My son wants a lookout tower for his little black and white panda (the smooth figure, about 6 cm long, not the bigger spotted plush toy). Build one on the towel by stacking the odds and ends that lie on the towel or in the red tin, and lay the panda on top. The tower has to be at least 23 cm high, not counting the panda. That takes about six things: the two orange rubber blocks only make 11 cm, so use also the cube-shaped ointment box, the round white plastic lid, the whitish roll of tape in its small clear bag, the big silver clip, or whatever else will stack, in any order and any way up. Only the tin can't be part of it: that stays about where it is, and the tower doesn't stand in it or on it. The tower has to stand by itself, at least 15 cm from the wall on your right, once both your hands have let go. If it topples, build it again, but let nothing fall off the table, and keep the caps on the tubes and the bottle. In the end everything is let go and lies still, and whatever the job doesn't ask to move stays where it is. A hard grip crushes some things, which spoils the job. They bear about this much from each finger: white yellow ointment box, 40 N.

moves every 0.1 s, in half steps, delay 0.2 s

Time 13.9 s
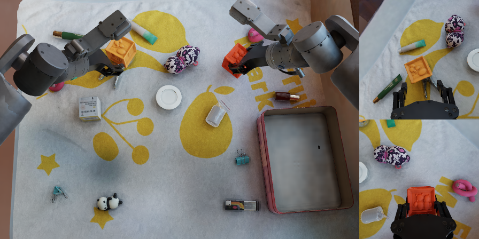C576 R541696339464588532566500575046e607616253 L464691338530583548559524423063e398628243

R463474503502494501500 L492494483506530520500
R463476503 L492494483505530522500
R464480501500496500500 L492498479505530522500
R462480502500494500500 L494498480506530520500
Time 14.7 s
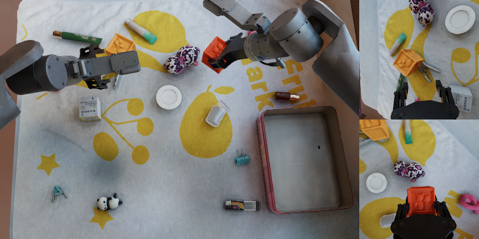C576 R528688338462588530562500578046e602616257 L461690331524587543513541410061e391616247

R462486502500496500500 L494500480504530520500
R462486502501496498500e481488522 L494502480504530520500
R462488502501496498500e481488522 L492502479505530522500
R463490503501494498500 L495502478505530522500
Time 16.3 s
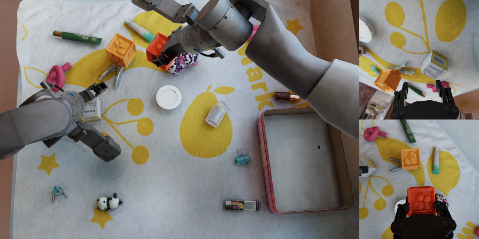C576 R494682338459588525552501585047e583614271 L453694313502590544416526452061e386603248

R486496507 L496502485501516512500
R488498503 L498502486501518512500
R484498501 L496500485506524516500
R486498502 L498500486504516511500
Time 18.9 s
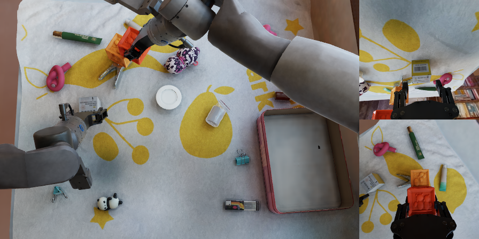C576 R477681343457587524549500587047e568606278 L450700307495587550400500491061e386602249

R478504510 L498518508
R478510510500498500500 L499524513
R476510509 L497524512
R483508508 L498520508
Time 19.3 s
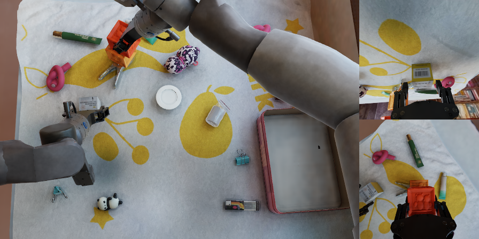C576 R473682346457587524549500587047e560605279 L450703308495587549400500491061e388604251

R489504504 L497512505
R494506499 L498508504
R495510497 L500510504
R495514496 L500512504
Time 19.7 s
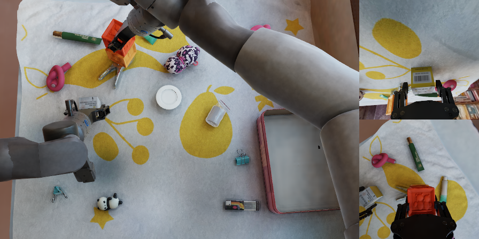C576 R470684347457587524548500588047e556605279 L450706310495587549400500490061e389605252

R495516496 L498512504
R495514496 L498508504
R496510494498498499522 L499506502502498501494
R496506494498498499522 L500506500502498501494
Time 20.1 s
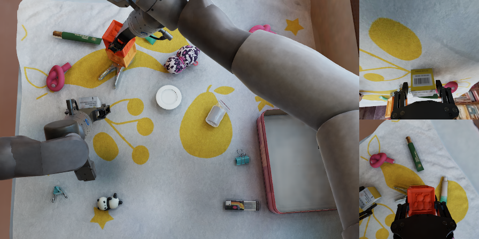C576 R470686348457587524548499588047e554606279 L450708311495587549400500490061e390606253

R497502497500500500514 L500504500500500500487
R495500497 L498502499500500500487
R497500497 L497502501500500500487
R497502497 L497502501500500500487
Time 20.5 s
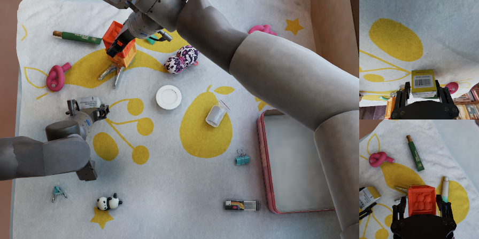C576 R470687347458587524548499588067e554606279 L450708311495587550401500490046e390607253

R497502497 L497502501500500500487
L497502501500500500494
L498502499500500500494
L498502499500500500494
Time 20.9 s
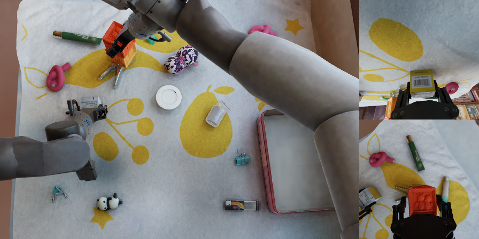C576 R470687347458587524548499588067e554606279 L450708311495586550401500490044e390607253

R507494494 L498486499498498499504
R515486492 L498470499
R528480491501498498500 L502462505494490489500
R534476489501496498500 L505468504489480477500
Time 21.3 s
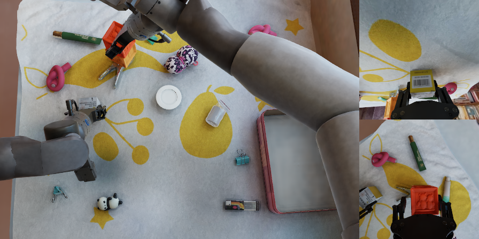C576 R470686346457587523548500588067e557606279 L449706311495587549401500489044e389605252

R535474486503486493500 L501470512489476475500
R537476486504478486500 L501470512489478475500
R537482486505476485494 L498472514489478475500
R539486487507476485494 L494474517489476477500
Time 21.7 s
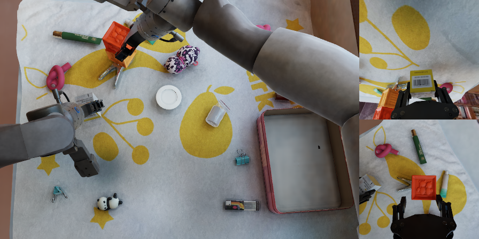C576 R476682342459589520541498591067e563603280 L450702310502592540404513475044e386603249

R537494482505474485491 L495474520489476477500
R538500480505476485494 L494474522489478475500
R538508480507476485500 L492476523489478475500
R539512478505474485500 L490476522489476477500
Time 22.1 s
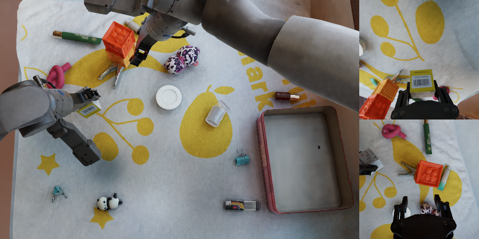C576 R483680337466593516520491598058e567595281 L450697313515594531415528455044e384600245

R538512476505474485500 L492476523489476477500
R539510478505476485500 L494476523489476477500
R540512476505476485500 L493476521487478476500
R537512477505476485500 L493478521487478476500
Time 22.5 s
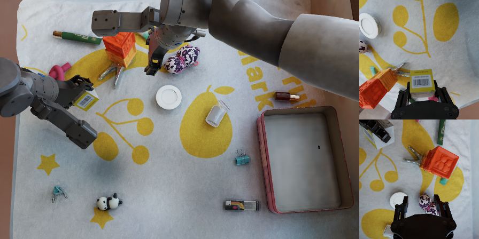C576 R489682333472595513503487599057e570590281 L448693315525593525429535439044e382599243

R538512476504476486500 L490478522489476477500
R538510476504476486500 L492480518489476477500
R540512476505476485500 L492480518487476476500
R538512476505474485500 L492480518487478476500
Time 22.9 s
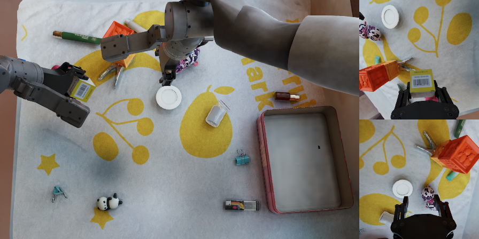C576 R497685326480597512481485597057e572586281 L447689319539590521450540423044e381598242

R539512474504474486500 L491480520489478477500
R538510476504476486500 L492480518487476476500
R538512476505476485500 L492480518487476476500
R536512475505474485500 L490480517487478476500
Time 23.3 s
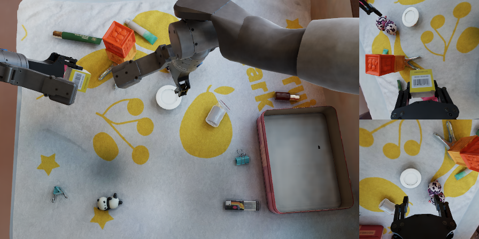C576 R504688321488599512462484591057e573581281 L447685322552583520472538412044e381599241

R537512473502474486500 L491482515487478476500
R538512476504476486500e508490497 L492482518487476476500
R538512476505476485500e510492498 L492482516487476476500
R538512471503476484500 L491480515486478478500
